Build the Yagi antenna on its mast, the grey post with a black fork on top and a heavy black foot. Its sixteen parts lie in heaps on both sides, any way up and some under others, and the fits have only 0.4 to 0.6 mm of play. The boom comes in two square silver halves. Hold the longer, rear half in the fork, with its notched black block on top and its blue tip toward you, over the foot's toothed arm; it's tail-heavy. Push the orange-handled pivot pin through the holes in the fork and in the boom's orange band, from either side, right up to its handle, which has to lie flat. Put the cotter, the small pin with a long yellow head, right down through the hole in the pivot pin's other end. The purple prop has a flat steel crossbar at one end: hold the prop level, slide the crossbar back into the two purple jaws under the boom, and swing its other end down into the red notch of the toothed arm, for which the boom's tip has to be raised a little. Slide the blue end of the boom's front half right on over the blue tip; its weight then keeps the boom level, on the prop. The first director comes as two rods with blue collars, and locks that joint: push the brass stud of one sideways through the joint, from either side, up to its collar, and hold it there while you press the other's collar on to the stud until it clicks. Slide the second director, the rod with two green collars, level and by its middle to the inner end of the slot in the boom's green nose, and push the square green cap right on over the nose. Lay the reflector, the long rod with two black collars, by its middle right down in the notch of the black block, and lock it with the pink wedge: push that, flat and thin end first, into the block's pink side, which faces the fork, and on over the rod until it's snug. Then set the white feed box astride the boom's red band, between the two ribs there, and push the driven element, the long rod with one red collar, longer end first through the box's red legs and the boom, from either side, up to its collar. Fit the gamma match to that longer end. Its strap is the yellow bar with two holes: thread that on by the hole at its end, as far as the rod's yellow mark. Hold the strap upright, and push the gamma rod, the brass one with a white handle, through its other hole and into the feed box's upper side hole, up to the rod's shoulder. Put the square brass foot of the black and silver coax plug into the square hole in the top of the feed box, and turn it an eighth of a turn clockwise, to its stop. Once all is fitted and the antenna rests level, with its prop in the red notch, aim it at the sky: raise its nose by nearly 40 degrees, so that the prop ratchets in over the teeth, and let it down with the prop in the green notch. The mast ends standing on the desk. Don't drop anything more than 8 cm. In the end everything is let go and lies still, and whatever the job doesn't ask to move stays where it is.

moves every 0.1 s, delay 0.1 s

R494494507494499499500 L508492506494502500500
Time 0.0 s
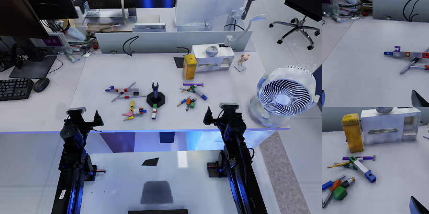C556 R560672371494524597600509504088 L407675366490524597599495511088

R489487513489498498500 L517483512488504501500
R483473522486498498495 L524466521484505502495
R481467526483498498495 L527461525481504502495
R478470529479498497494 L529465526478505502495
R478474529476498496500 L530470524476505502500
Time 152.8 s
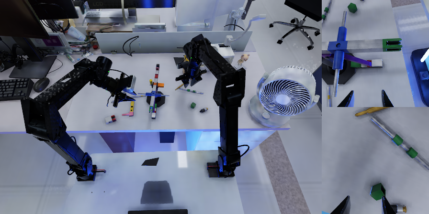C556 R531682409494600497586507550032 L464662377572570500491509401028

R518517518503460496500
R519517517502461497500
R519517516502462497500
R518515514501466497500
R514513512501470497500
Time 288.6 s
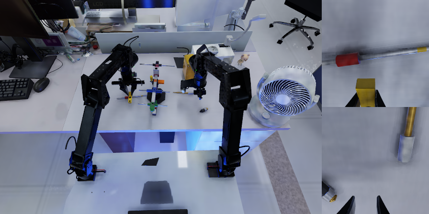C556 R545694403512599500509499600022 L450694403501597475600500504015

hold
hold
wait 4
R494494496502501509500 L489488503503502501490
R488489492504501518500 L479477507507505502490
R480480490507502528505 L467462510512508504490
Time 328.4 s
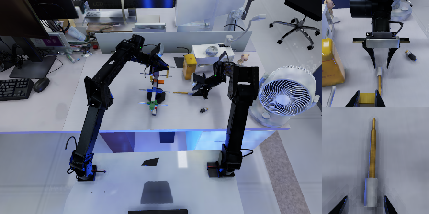C556 R535703414434575504508501600035 L503660423592540493493498400015

R495507504501501500464
R498503503501501500464
R500500502501501500478
R500500502500501500486
R500500501500501499486
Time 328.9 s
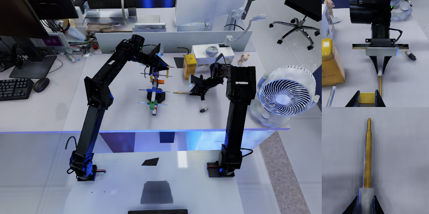C556 R534704415433574505508500600014 L503660423592540493493498400015

R500500501500501499486
R501487501
R501475501
R500464501
R499460501
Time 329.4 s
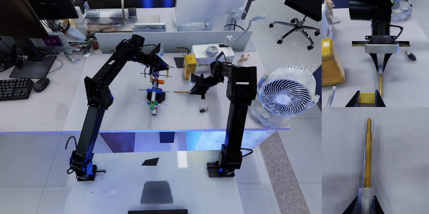C556 R534698415435576506509500600014 L503660423592540493493498400015

R498475499
R498488499
R498495500
R499495501
R499495501
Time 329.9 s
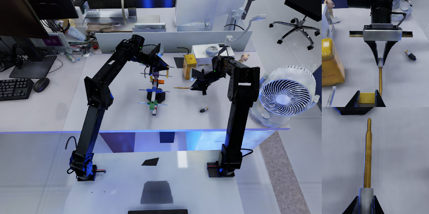C556 R534693415435576506509501600014 L503660423592540493493498400015

R498496501
R499497500
R498497501
R499497501
R499497500
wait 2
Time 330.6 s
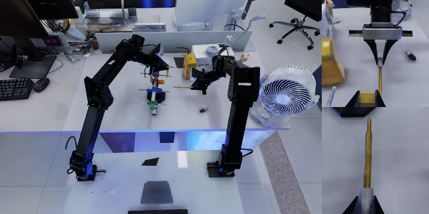C556 R534692415434575506509500600014 L503660423592540493493498400015

hold
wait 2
R501485495502499501490
R503471490504499501490
R501454494507498502490
R499448500509498503490
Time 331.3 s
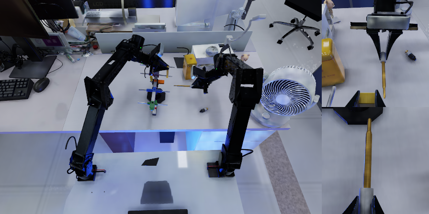C556 R534682413433574509509496600014 L503660423592540493493498400015

R494458515509498503490
R490471526508498503490
R490489521503499501490
R490501508
R492503502
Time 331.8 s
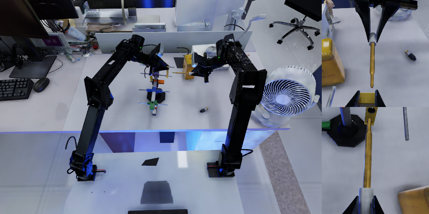C556 R531669420430570514506486599014 L503660423592540493493498400015

R493502503
R493502505
R496503505
R499504504
R501504503
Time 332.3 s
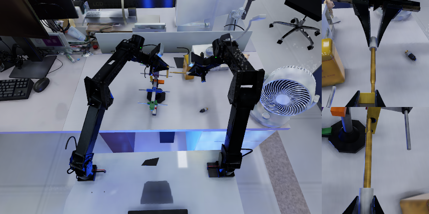C556 R528668420429569514506487599014 L503660423592540493493498400015

R501504503
R501504503
R501504503
R501503502
R501502502
hold
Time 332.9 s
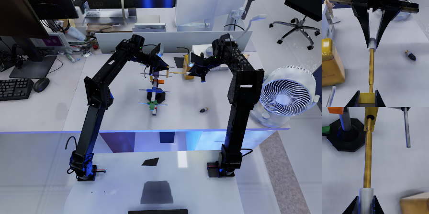C556 R528669420430570514507487599014 L503660423592540493493498400015

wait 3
R499501500 L500499500
R499503500 L499498500
R496503500 L499498500
R493502500 L499497500
R491501500 L499497500499499500490
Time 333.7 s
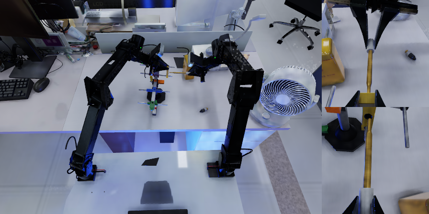C556 R527670421430570514507486599014 L503660423591540493493498400015

R491501500 L499497500
R492501500 L499496501
R491501500 L499496500
R493501500 L499496500
R495501500 L500497500
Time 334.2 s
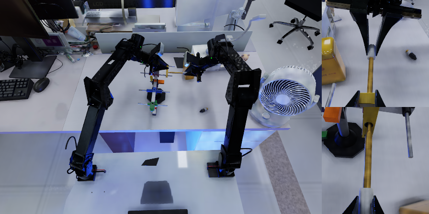C556 R522670421430570514506486599014 L503659423591541494494498400015

R497501500 L500497500
R497501499 L500497500
R497501499 L500497500
R497501499 L501497499
R497500500 L501497499
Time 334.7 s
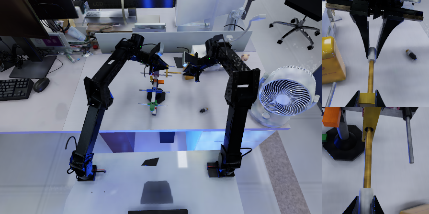C556 R521670421430570514507487599014 L502659423591541494495497400015

R496501500 L501497499
R495500500 L501497499
R493500500 L501498499
R492499500 L502498499
R490499500 L503498498
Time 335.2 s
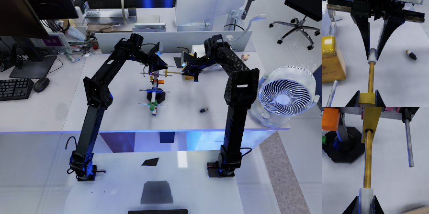C556 R520669421430570515507487599014 L501659423591541494495496400015

R488499500 L503498498
R486499500 L503498498
R490499500 L503498498
L499500501
R502501501 L497500502
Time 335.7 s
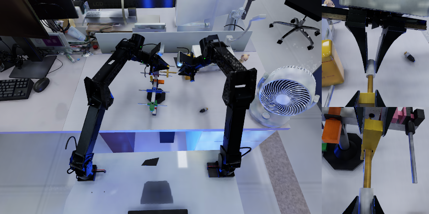C556 R515669421430570514506487599014 L503659422591540493494497400015

R502501501 L497500502
R502501501 L497500502
L498500501
hold
hold
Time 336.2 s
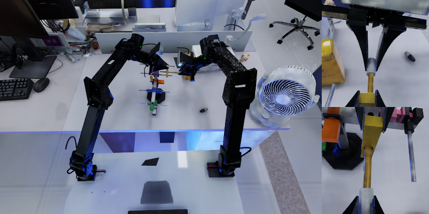C556 R515669421430570514506486599014 L503659423591540493494497400015

hold
R500499500
R500498500 L500500500501500500490
R499498500
R498498500
R497497500 L501498499
R497498500
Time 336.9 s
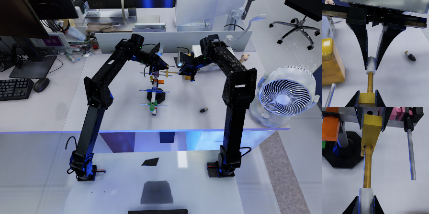C556 R516669421431571514507487599014 L503659423591540493494497400015

R497498500
R497498501
R496498501
R496498501
R495498500
R495498500
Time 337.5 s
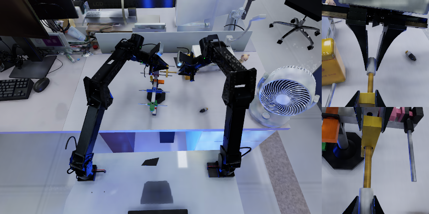C556 R515669421431571514507487599014 L502659423591540494494498400015

R495498500501500501490
R495498500
R495498500
R495498499501500501490
R496498499
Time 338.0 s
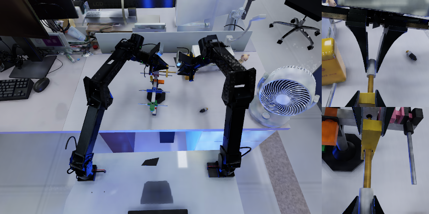C556 R514669422430570514508487599014 L502659423591540494494498400016

R496498500
R496497500
R496497500
R496498500
R497498500
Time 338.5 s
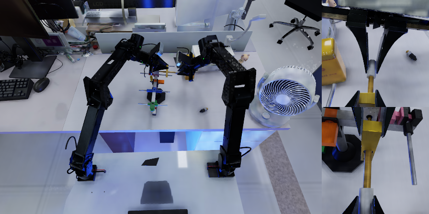C556 R514669422430570515508487599014 L502659423591540494494498400016

R498498499
hold
R502499499
R502500500
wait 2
R499499499
R497499500
R495500500
R494499501
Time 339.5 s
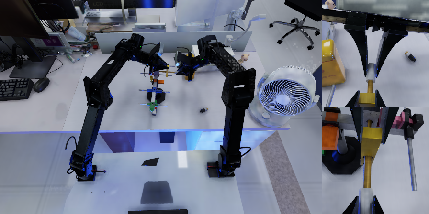C556 R512669421430570515508487599014 L503658423592540493494498400016

R493499501
R493499501501501500490
R492499501
R492499501
R495499501
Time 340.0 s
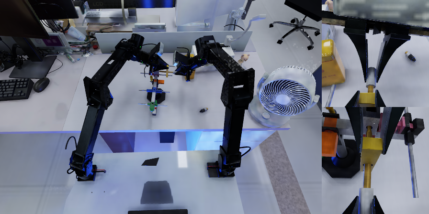C556 R510669421430570516508486599014 L503658423592540493494498400016

R498500501
R498500501
R498500501
hold
hold
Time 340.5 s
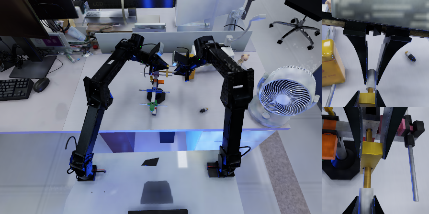C556 R509669422430570516509486599014 L503658423591540494494498400016

hold
hold
hold
R499499500
R499500500
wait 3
R499500500500499500516 L500500500500500500516
R499499500500499500516 L500500500500500500516
R499500500500499500514 L500500500500500500513
R500502499
R501502499
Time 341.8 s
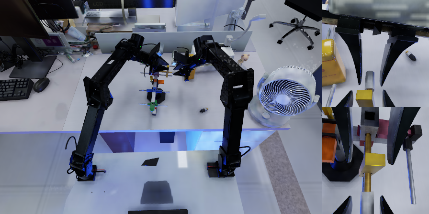C556 R509668422430570516508485599029 L503659423591540494494498400030

R501502499
hold
hold
hold
R508493498 L491496501
R515486496 L482493502
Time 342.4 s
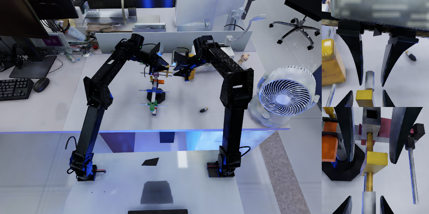C556 R509668421430570515507486599029 L502658422591540494494498400030

R530491487500500491500 L474488496
R539499478500499483500 L471486489
R541516469499497473506 L477483477
R539530463497495468506 L482483470
R533535460498492465506 L487486472
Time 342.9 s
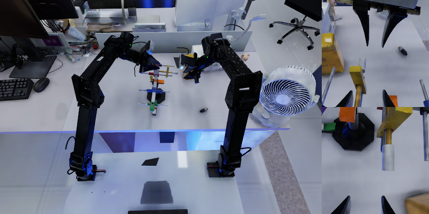C556 R525671412451586512501487599033 L490652415591541494495496400030

R529533461500491464500 L489488478
R528528464502490465500 L494494489
R531525467503490465500 L498498497
R533520469503490465500
R533516470503489465500
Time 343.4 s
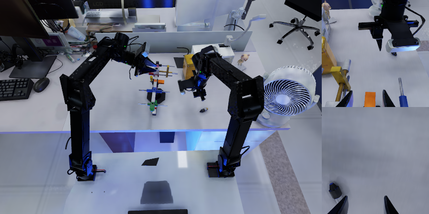C556 R536684395495599509480490598036 L488648410591541494495498400030

R525513474504488466500
R518512477505488467500
R509509482505489472500
R505506487506490476500
R504502495505495485500
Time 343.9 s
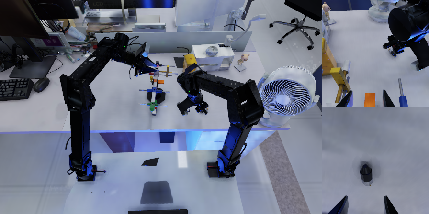C556 R543691382539590519456500590036 L488648410592540494494498400030

R505499499504499492500
R507498502503501496500
R507498501502501496500
R506498501501500496500
R506498500501500496500
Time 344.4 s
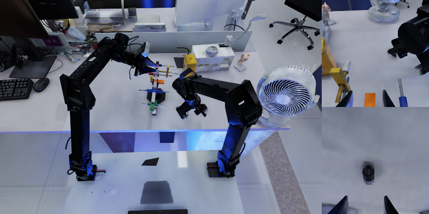C556 R543692382543587522455500589036 L488648410592540494494498400030

R504499499
R503499499
hold
hold
hold
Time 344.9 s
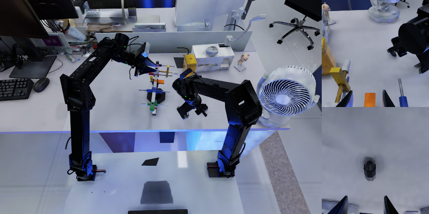C556 R545691382545586522455500589036 L488648410592540494494498400030

hold
R503512502
R507524504501501500500
R509529506
R510527508
R508520509
R506516507
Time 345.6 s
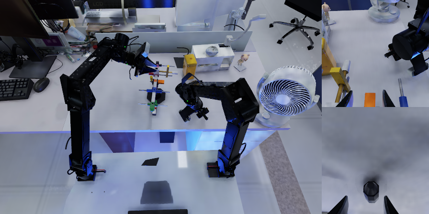C556 R549702383546586522457500590036 L488648410592540494494498400030

R503508505501499500463
R501504503501499500463
R500501502501499500477
R500501501500499500483
R499501501500499501483
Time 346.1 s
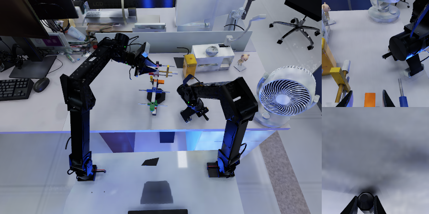C556 R550704384546586523456499590017 L488648410592540494494498400030

R499501501500499501483
R499489501
R499476500
R499466500
R500466499
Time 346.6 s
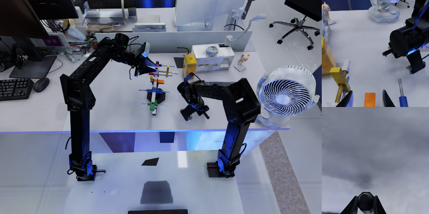C556 R550697385545586524456498590017 L488648410592540494494498400030

R501480498
R500492498
R500498498
hold
hold
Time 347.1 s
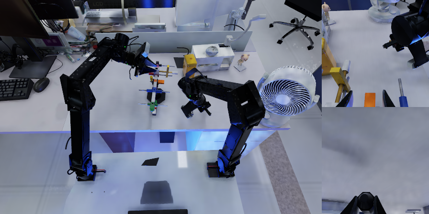C556 R550693384546586523456499590017 L488648410592540494494498400030

hold
hold
hold
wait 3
R492488498501504509490 L489494491
R484476496502508518490 L479487483500500501500
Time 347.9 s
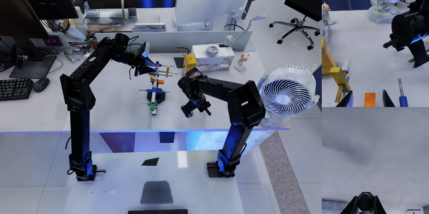C556 R549691384543587523456498590017 L487649409591540493494497400030

R475466495502512526490 L470478475
R471465494501514529490 L468473471
R463471502500514531490 L472479474
R458477512499514532490 L478484478
R453481522498512533490 L489492486
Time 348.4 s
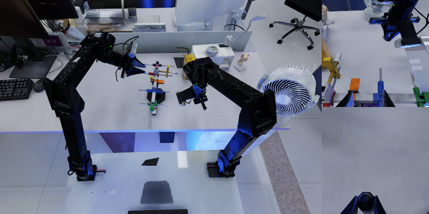C556 R534675385504598521479480596017 L474640399591540494495498400030

R451481527498511533490 L496496492
R451477529497510534490 L500498496
R452472531497509534490 L500498497
R454467530496507534490 L500497497
R456464529496506534490 L500497497
